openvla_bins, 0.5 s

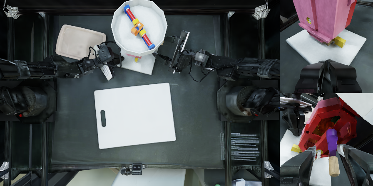R 59 -183 561, -92 -34 17, 21 -82 -53, 50. L -85 -161 678, 75 -35 56, 44 90 -2, 0. Camera 701, 1 -3 -100

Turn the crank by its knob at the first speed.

141 121 141 64 112 130 206 128 128 128 128 128 128 0
